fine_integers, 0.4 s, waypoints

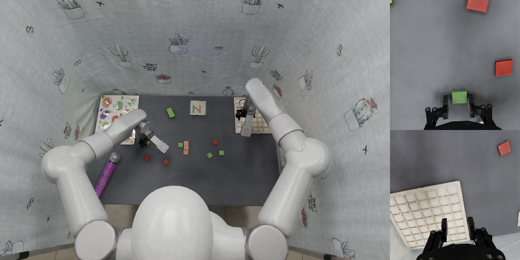R 541 -277 142, 0 0 -100, 15 99 0, 33. L 459 207 24, 0 0 -100, -81 58 0, 31. Camera 64 -27 1223, 36 -1 -93, 0 -100 1
54101,-27684,14218,2318,31294,38,3316,45908,20724,2429,-14374,27866,30,3077

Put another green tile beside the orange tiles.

54104,-27707,14221,2310,31292,28,3361,45845,21192,1258,-14378,27832,27,3902
